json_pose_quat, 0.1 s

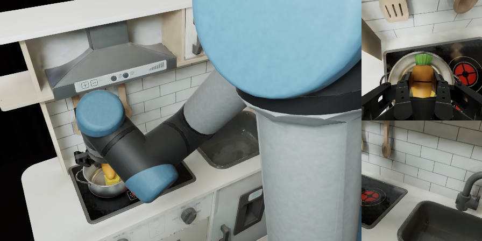R 454 244 75, 50 -9 -86, -17 -99 1, 35. Camera -113 355 641, 68 -37 -63, -48 -88 0
{"arm": {"position": [0.454, 0.244, 0.075], "rotation": [0.025, 0.962, -0.082, 0.260], "gripper": 0.035}}

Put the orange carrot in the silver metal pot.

{"arm": {"rotation": [0.025, 0.962, -0.081, 0.260], "gripper": 0.005}}
